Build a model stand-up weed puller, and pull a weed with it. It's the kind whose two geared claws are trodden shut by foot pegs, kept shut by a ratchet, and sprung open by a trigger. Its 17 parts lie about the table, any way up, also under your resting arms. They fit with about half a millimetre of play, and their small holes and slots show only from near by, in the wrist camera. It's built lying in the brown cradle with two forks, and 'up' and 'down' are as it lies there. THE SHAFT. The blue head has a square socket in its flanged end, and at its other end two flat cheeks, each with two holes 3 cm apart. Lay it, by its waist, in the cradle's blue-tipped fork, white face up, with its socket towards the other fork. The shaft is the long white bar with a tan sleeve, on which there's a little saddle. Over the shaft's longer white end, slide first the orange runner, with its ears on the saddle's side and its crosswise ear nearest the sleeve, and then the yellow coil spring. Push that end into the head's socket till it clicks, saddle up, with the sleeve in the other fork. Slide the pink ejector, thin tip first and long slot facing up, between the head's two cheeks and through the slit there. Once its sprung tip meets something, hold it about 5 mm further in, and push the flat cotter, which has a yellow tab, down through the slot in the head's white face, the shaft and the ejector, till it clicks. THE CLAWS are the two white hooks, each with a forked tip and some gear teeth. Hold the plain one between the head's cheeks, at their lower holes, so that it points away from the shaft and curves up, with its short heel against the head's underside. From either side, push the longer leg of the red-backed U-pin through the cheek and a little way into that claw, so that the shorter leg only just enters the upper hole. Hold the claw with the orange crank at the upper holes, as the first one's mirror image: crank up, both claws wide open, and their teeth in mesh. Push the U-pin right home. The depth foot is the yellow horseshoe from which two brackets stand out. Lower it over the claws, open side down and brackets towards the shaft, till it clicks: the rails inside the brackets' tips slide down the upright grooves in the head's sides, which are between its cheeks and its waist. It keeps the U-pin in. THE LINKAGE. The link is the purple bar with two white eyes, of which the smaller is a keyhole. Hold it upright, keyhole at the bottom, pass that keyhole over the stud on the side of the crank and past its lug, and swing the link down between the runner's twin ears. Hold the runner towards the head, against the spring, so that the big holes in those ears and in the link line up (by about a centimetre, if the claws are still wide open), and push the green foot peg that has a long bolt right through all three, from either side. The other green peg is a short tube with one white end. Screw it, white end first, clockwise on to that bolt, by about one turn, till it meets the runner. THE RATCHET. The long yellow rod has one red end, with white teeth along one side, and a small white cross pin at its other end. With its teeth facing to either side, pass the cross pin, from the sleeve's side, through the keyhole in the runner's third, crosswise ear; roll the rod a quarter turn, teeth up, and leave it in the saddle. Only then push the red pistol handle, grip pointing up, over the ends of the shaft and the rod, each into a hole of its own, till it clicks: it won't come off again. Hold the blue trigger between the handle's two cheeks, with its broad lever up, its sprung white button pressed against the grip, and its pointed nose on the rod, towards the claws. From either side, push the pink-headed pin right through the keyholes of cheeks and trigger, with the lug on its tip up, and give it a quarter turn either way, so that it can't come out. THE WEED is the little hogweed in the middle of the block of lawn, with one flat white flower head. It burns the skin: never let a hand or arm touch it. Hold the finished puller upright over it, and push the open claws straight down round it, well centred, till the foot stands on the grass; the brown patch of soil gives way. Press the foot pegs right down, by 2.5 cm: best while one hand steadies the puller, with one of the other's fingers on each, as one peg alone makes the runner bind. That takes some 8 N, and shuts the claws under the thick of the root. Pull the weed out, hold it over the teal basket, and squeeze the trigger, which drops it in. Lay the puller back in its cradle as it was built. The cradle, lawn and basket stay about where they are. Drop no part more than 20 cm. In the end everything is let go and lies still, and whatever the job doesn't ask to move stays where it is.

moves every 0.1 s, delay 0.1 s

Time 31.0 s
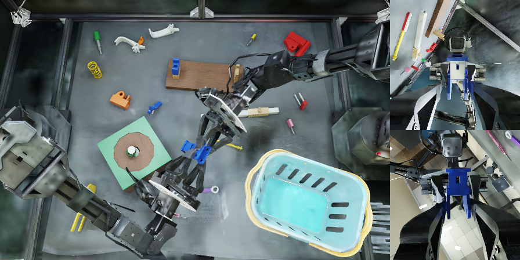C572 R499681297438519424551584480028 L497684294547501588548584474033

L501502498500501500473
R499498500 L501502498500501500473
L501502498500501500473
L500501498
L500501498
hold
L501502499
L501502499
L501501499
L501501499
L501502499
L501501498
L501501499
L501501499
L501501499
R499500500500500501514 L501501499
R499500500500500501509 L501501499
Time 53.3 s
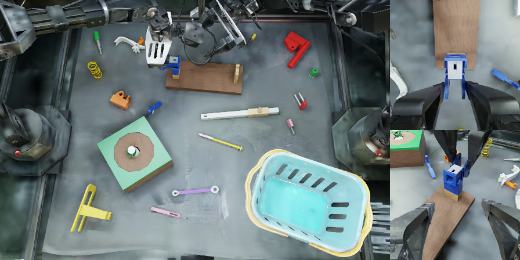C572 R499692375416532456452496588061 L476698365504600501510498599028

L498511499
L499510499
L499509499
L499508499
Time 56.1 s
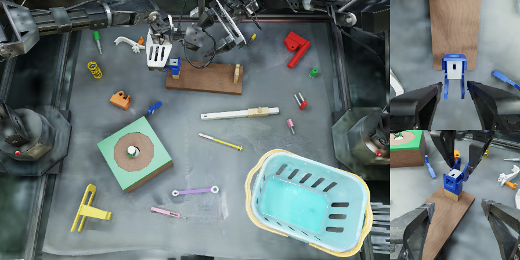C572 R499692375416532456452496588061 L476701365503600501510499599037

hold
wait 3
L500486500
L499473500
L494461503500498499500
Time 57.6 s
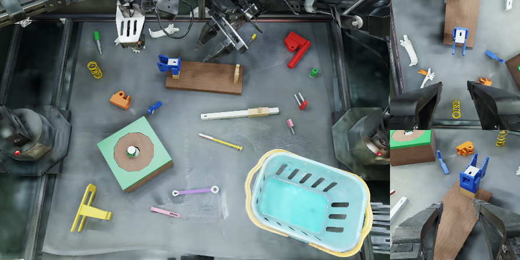C572 R500692366423543452450507586038 L461678368507600501499499600037

R511503474500498485500 L464474501500490497525
R513503475501498486500 L463475499499490497525
R513504476502499486500 L463477498499490497515
R515504477502499486500 L463478496500490497500
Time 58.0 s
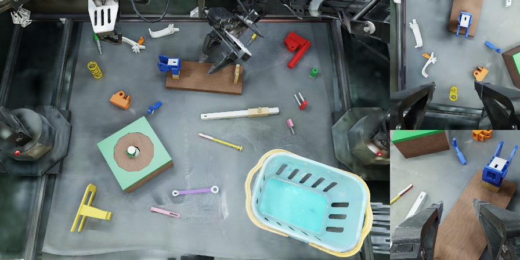C572 R503693357433555450450517585038 L449668368510599502489499599060

R516504477502500485500 L463480494500490497500
R517504478503500485500 L463480492500490497500
R518504479504500486500 L464482489500489497500
R519505480505501486500 L463484487499489497500
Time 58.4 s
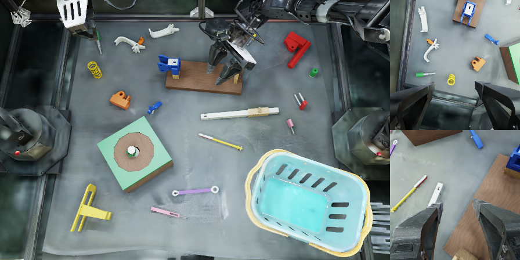C572 R508693349444567452454524586038 L436660366514599504479499598061

R519505481505501486500 L464485486499489497500
R520505482506502487500 L465488483500489497500
R521505484507502487500 L466490480500489497500
R521504485507503487500 L467491479499489497500
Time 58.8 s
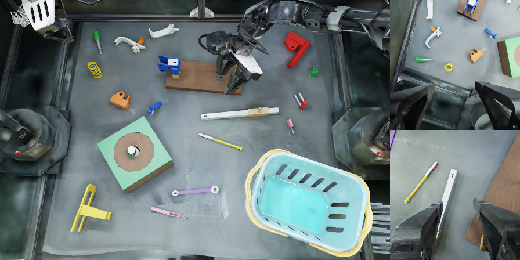C572 R514694342455578457461526588038 L424654360518598507468499595061

R525504485510504486500 L468493477499489497500
R530504485512505486500 L469495475500488497500
R521503490509503490500 L480498483499492498500
R522503493511504491500 L491501493498496500500
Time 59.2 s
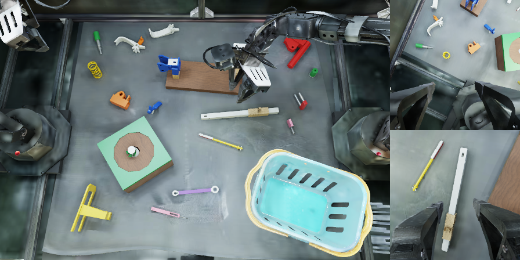C572 R522693336466589468470522593038 L412650352521597512457499590061

R528504494513507490500 L498503500497498500500
R531501493517508491500 L500504502
R531499495519508493500 L500504502498498501500
R525509498517506496500 L500503502
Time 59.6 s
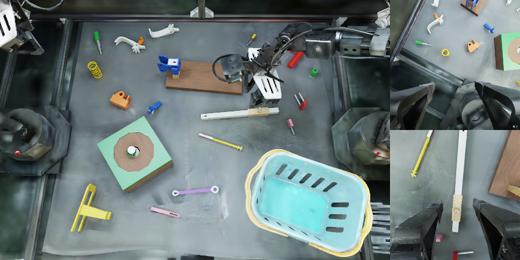C572 R531693333474596486482509598038 L411650351522597512455499589061

R518518501513505498500 L500503503
R511519502508503498500 L501503503
R504518502504501498500 L501503502
R500518502 L501503502
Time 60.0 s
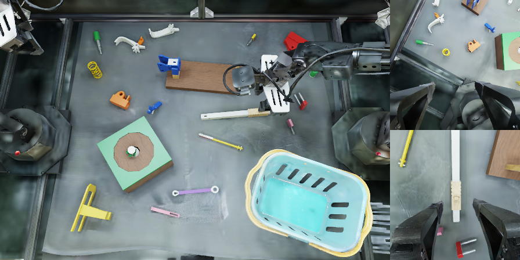C572 R537696332475597501489496599038 L411650351521597512455499589061

R498519501 L501503502
R499519501 L501503502
R499518500 L501503502
R499517500 L501503502
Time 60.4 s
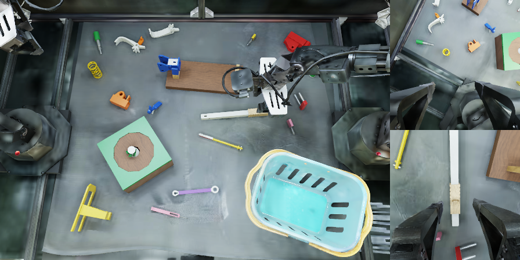C572 R536699332475597502489495599038 L411650351521597512455499589061

R499517500 L501502502
R500517500
R500514500
R501512500
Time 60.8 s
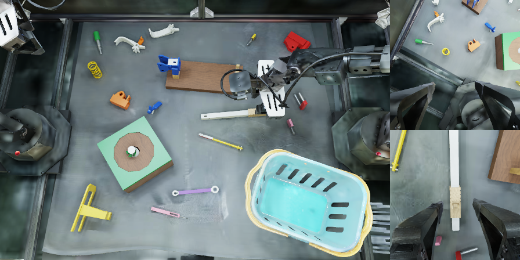C572 R535701332475597503490495599038 L411651351521597511454500589061

R502511500
R501509500
R502509500
R502509500
R502509500
R502509500
R502509500
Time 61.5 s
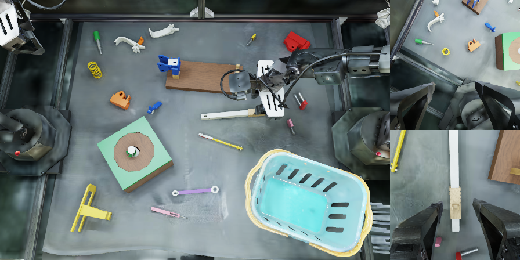C572 R535702332475597502490495599038 L411651351521597511454500589061

R501507500
R500504500
R500502500
hold
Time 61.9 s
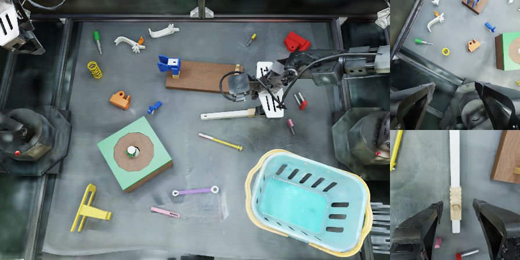C572 R535704332476597502489495599038 L411651351521597511454500589061

hold
R498511500
R496519499
R496516499
R497514499
R497513499500500501500
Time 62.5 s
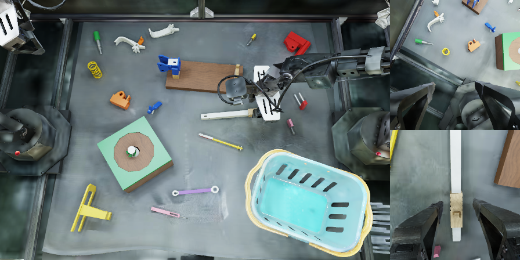C572 R534708332476597502489495599038 L411651351521597511454500589061

R498511499
R498510499
R498509499
R498509499
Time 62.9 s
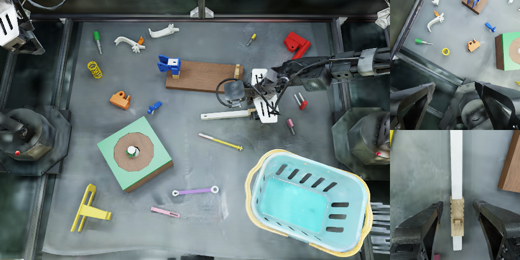C572 R533712332475597502489495599038 L411651351521597511454500589061

R499509500
R499509500
R498509499
R498506499
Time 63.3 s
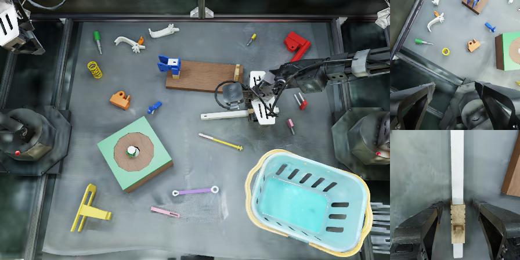C572 R532715332475597502489495599038 L411651351521597511454500589061

R500504499
hold
R501502500
hold
R501502500
R501502500
R501502500
R501502500
R501502500
hold
R500501500
R500501500500500500462
